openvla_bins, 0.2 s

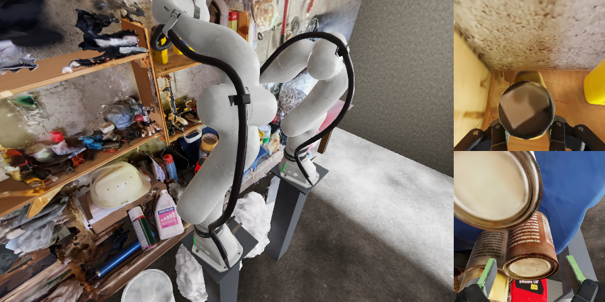R 45 -81 1368, -28 84 46, 85 44 -29, 86. L -282 -461 998, -57 24 79, 66 -43 61, 39. Camera 976, 0 -75 -66

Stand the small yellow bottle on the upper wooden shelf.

128 128 128 128 128 128 255 129 127 126 128 128 128 178
